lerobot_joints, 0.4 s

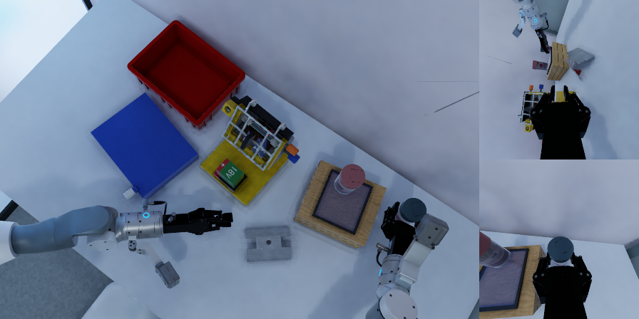R joints 47 29 -23 -52 29 30 14, 729 -339 91, 85 16 -50, 18 -98 0, 47. L joints -22 34 52 -97 41 -3 -6, 485 -33 81, 66 -73 -18, -28 -2 -96, 22. Camera 383 -143 1030, 23 17 -96, 60 -80 0
{"right_j1.pos": 47.3, "right_j2.pos": 28.9, "right_j3.pos": -23.5, "right_j4.pos": -52.0, "right_j5.pos": 28.8, "right_j6.pos": 29.7, "right_j7.pos": 13.9, "right_grip.pos": 64, "left_j1.pos": -22.3, "left_j2.pos": 34.2, "left_j3.pos": 51.6, "left_j4.pos": -97.5, "left_j5.pos": 40.5, "left_j6.pos": -3.4, "left_j7.pos": -5.8, "left_grip.pos": 31}

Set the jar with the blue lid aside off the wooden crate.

{"right_j1.pos": 49.9, "right_j2.pos": 27.0, "right_j3.pos": -25.0, "right_j4.pos": -41.5, "right_j5.pos": 27.6, "right_j6.pos": 23.2, "right_j7.pos": 17.1, "right_grip.pos": 2, "left_j1.pos": -24.4, "left_j2.pos": 33.4, "left_j3.pos": 55.1, "left_j4.pos": -97.7, "left_j5.pos": 46.5, "left_j6.pos": -2.7, "left_j7.pos": -8.0, "left_grip.pos": 31}
